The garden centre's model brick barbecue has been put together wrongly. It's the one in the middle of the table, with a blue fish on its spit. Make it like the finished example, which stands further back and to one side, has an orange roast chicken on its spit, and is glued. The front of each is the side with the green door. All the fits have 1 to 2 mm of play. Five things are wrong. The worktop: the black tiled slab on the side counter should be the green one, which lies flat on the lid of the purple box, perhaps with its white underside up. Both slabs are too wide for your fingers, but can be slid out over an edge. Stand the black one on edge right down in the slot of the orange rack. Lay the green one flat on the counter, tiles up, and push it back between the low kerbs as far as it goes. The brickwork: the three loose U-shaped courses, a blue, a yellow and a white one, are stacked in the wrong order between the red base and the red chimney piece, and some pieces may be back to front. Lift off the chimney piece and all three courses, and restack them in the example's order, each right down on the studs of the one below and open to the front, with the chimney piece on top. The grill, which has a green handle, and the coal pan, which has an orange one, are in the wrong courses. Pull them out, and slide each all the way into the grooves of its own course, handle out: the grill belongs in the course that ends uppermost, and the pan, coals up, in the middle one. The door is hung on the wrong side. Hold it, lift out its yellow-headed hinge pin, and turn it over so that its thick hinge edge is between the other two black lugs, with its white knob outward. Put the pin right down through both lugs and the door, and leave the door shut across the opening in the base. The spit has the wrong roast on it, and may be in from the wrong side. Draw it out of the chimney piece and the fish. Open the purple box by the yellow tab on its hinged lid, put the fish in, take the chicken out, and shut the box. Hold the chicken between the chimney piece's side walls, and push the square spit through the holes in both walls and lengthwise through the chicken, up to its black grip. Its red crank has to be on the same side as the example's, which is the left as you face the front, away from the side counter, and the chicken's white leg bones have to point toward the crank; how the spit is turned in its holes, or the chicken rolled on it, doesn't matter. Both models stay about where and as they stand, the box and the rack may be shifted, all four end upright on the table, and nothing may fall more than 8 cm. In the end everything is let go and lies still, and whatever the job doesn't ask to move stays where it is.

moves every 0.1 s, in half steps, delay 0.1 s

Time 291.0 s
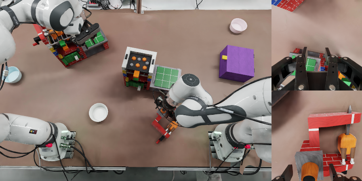C571 R539736297482596480571499430074e631595273 L437688380505600497423502437041e383595276

L436490494506516508500
L446490496506514508500
L456490498506510506500
L464488498506508506500
L472488500504506504500
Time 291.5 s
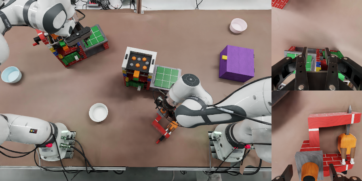C571 R539736297482596480571499430074e631595273 L428689380502600498417500444041e382594272

L478486500504504504500
L480486502
L482486500
L482486500
L482486500
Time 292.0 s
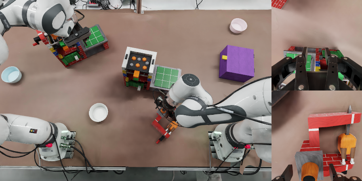C571 R539736297482596480571499430074e631595273 L427689380501600499416500445041e381594272

L486488500
L492492496
L498496496
L502500494
L504502496
